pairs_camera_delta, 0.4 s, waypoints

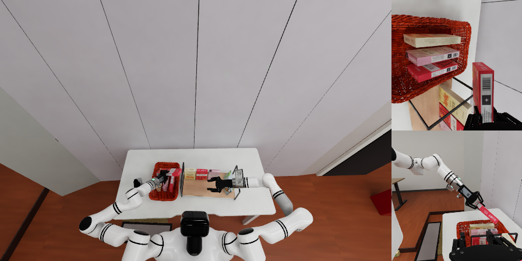R 83 322 1004, -94 15 30, 7 -78 62, 43. L -187 289 1130, 36 -11 93, -7 -99 -10, 20. Camera 1344, 3 -62 -78

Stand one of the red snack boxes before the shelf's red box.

R: position x=+1 y=-1 z=+0 rotation rx=+0.3 ry=+0.2 rz=+0.8 grip=-1 | L: position x=+43 y=-6 z=-41 rotation rx=-16.2 ry=+13.1 rz=-1.1 grip=-3
